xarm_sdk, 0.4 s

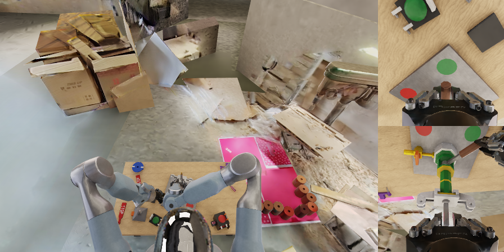R 470 19 621, 71 -8 -70, 12 99 0, 21. L 438 110 437, 27 -43 -86, 84 54 0, 20. Camera -59 1 1676, 68 -3 -74, -1 -100 2
right.set_servo_cartesian([470.0, 19.1, 621.2, 179.8, 45.4, 173.0])
right.set_gripper_position(171)
left.set_servo_cartesian([438.0, 110.5, 437.2, -179.9, 30.7, 122.7])
left.set_gripper_position(163)

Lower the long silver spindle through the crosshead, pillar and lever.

right.set_servo_cartesian([469.9, 18.7, 621.5, 179.8, 45.5, 173.0])
left.set_servo_cartesian([439.1, 110.3, 437.4, -179.9, 30.7, 122.3])
left.set_gripper_position(250)
